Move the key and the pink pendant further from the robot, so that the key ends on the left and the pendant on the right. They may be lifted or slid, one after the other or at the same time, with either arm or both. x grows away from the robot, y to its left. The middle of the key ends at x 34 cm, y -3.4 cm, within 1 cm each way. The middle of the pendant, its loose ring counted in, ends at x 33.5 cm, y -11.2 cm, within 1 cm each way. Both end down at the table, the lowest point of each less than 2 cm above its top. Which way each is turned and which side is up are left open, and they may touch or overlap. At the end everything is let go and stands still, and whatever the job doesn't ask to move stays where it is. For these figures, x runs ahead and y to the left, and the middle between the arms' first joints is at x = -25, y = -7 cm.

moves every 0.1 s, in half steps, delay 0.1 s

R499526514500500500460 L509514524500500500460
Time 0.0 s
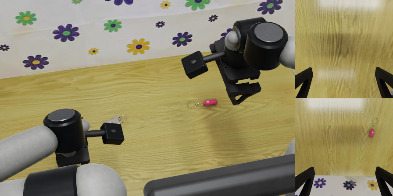C555 R545699397500600502478498598089e613638346 L460730366498600500523501403089e419645303

R500554529498500500460 L517530546500500500460
R500548520498500500464 L515524538500500500470
R496550518498500502485e487508516 L519526526496502497490
R495554532e482512519 L519532535e516526548
R496564538 L523538548e520534559
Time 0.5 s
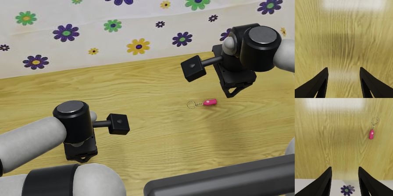C555 R546711403500600500479500598039e611642349 L463736377498600502523503403045e421650311

R493540523 L523524527
R494550517 L522522529
R496558530 L520530541
R497572534 L524536552
R494548517 L522526523495504497500
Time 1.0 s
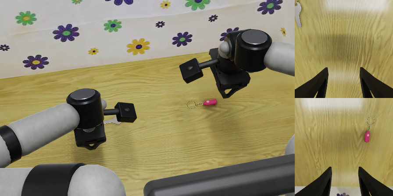C555 R546723411500600501479499598039e608649354 L467742389498600503523504403045e426657322

R492546519 L522526523495504497500
R493556531 L521532535
R497572536 L527538547
R494546519 L526526522495502497500
R491542523 L522526523
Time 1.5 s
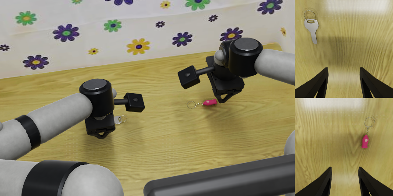C555 R546736416501600499479501598039e604658358 L472747399499600503521503402045e432664330

R493552535 L519532537
R495564536498500502500 L524536542
R494546519 L526526522495504497500
R490532518 L521524515495504497500
R492530521 L511522517
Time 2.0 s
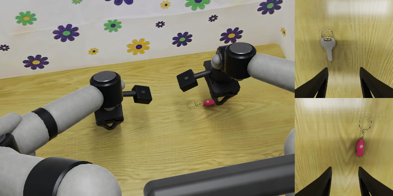C555 R545746422500600499478501598039e600665360 L476752408500600503520503402045e438669337

R496534520 L511522515
R495530513 L514520509
R493522513 L513518507
R493516513 L509514504
R496514511 L506514499
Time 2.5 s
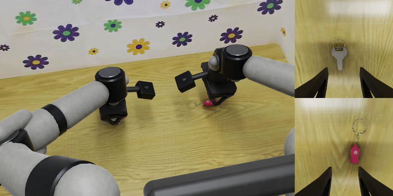C555 R545752425500600499479501598039e597669362 L477755413500600503520503402045e442671340

R496514509 L506512499
R496512509 L505514497
R494512509 L504512499
R494512509 L504512499
R494510507 L505512497
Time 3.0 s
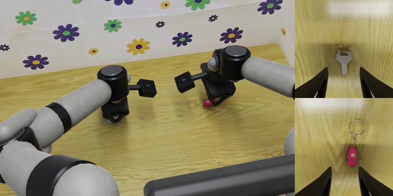C555 R545755427500600499479501598039e596670362 L478756415500600503520503402045e444672341

R497508505 L504510493
R497504505 L502508488
R497502505 L501508488
R497502504 L501508488
R497502504 L500508490
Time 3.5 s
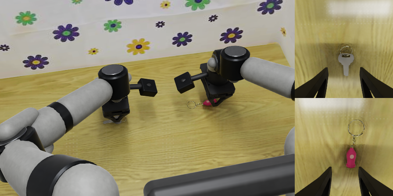C555 R545755427500600499479501598039e595671362 L479757415500600502520502402045e445673342

R498502502 L499506494
L499504496
hold
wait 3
R499502504 L502504500
R501506506 L502506500
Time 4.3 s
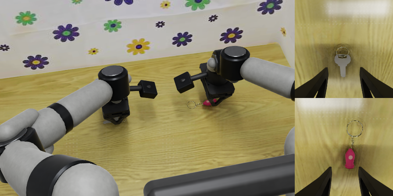C555 R544756428500600499479501598039e595671362 L478758415500600501520501402045e445673341

R503506507 L505506503
R501508504 L507506504
R501510506 L507506504
R499510504 L505506503502498500500
R500510502 L503506505
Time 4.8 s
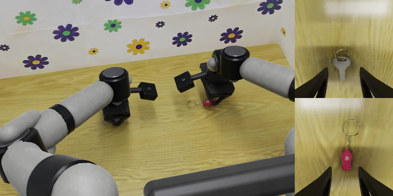C555 R545758429500600499479501598039e594673363 L479760414500600500520500402045e446674342

R500510502 L503506507
R502510502 L500506508
R500510502 L500504508
R500510500 L502504509
R500510500 L502504509504498499500
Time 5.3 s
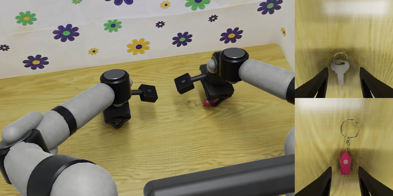C555 R545760430500600499479501598039e593674363 L479762414500600499521499402045e446675342

R500510500 L502506509
R500510500 L502508509
R500508500 L504508511
R500510500 L504508511506500501500
R500510502 L502508511506500501500
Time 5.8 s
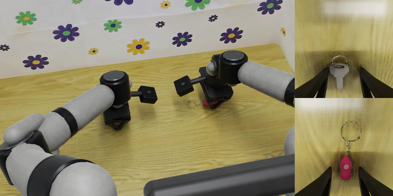C555 R545763430500600499479501598039e592675363 L479763414500600498522498402045e447677342

R500510500 L502512509
R500506500 L502516509
R500500500 L500500500500500500500
R500500500 L500500500
L500496502
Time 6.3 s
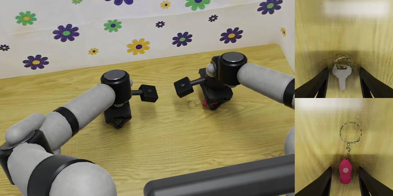C555 R545764430500600499478501598039e591676363 L479763415501600499522498402044e448677342

L498496502
R500500500500500500491 L500498500500500500473
R500500500500500500491 L502500500500500500473
R500500500500500500473 L502500500500500500484
R500500500500500500479 L500500500500500500491
R500500500500500500490 L498500500500500500491
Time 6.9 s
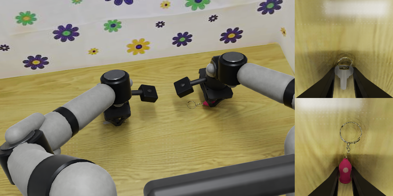C555 R545764430500600499478501598016e591676363 L479763415501600499522498402026e448677342

R500500500500500500493 L500500500500500500491
R500500500500500500493
R500500500500500500493
R494478501 L499478504
R487456503 L500456510
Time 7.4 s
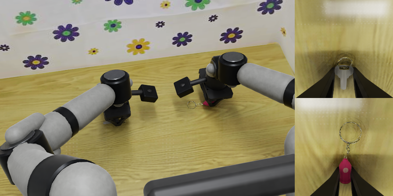C555 R545764430500600499478501598016e591676363 L479763415500600498522498402026e447676342

R489462504 L500462510
R502482502 L501482504
R508500493
R508502491 L499502496
R508502491 L501502496
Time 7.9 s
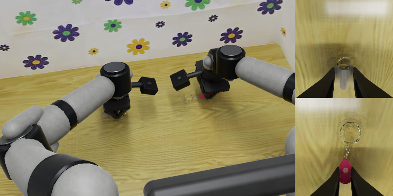C555 R542758432499600502477498597016e591674364 L479757417500600500521500402026e447673343

R508502491 L501502496
R506502493 L501502496
R503502495
hold
hold
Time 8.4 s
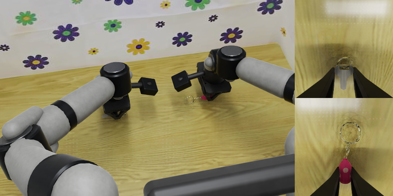C555 R543758431500600500478500598016e592674363 L479758416500600499522499402026e447674343

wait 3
L492492529508500500490
L482484557516498499490
L486480579522498501490
L500480588526500503490
L513484576524502503490
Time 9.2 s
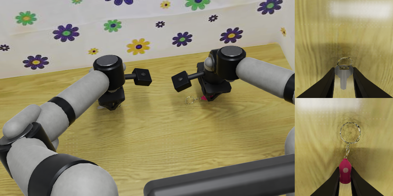C555 R543758431500600500478500598016e592674363 L476755426501600506525506403026e450674345

R500500502 L528490573524502501490
L537496575528502502490
L539498565524502503490
L542510552522502503490
L536520551524502501490
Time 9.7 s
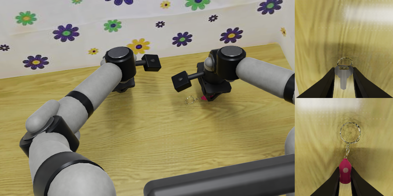C555 R543758431500600500478500598016e592674363 L483755439500598520525519405026e459677349

L527528536516502501490
L517524524510502502490
R498498502 L510510522510502502490
R498498502 L506502522510502502490
R495498503 L500498518510500502514
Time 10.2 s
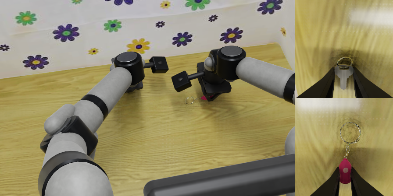C555 R543758431500600500478500598016e592674363 L487762442501597523525522406026e465680351

R495498503 L501494516509500504510
R493496505 L496476511507502504517
R493496505502498500490 L492460507505502503511
R488494508 L477444493500500502507
R488492510504498501490 L457438481493500503500
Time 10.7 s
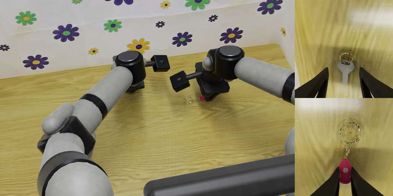C555 R542758431499600500478500598016e591674364 L487756441501597524524523406044e461678350

R488494510 L459452483493500503500
R485494511506496501490 L455454480493498503500
R481492514506496501490 L459452473491500502500
R479490514506496501490 L458452477493500503500
R470488518508494502490 L449450479493500503500
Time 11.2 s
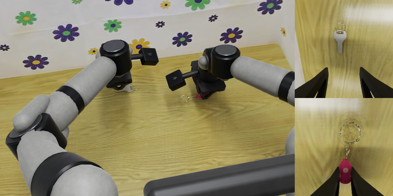C555 R538757432499600501476498597016e589674365 L477744435501599517524516404044e450670346

R463488521510492502490 L453450472491500502500
R461490522510492502490 L456452476493500503500
R451490529512490502490 L456450476493500503500
R442490533514490503490 L455448472491500502500
R439488530513490505490 L458450477491500502500
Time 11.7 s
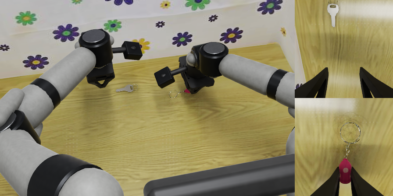C555 R529756437498600508470492595016e583675367 L467733427501600508524507403044e442661342

R436492532513488505490 L461444482491500502500
R442498535513490505490 L468444479492502500500
R444500531511492504490 L471444484494502501500
R461498518507494504490 L479466492
R470506516507494504490 L492484500
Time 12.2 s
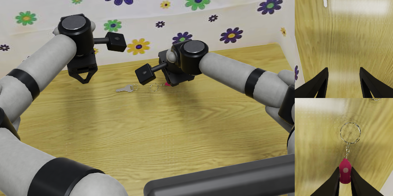C555 R516756442495599514463485591015e573678369 L459722423500600501525501403044e437653338

R476514519508494502490 L504496501
R474518515508496502490 L504498501
R472516508505496503490
R478512510505496505490
R485506511 Le504486501
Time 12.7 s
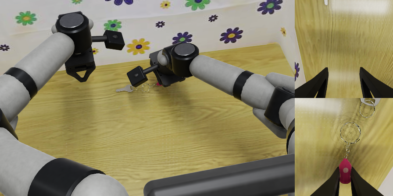C555 R511759445494598518459481589015e568680369 L459721423500600501525501403044e437652338

R492508509 Le506486501
R491510504 L494496509
R493510505 L495494513506500501500
R493510505 L498496510
R492510507 L496498507
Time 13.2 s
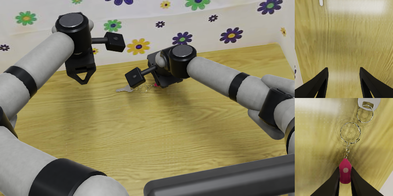C555 R510761445494598519459480589015e566681369 L460722421501600499524499403044e437651338

R493508505 L499500504
R495504505
R497500505
R497500505
R497500504
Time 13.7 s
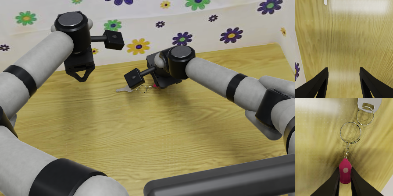C555 R510762446494598519459480589015e565681369 L459721422500600501524501403044e437651338

R497500504
hold
hold
hold
hold
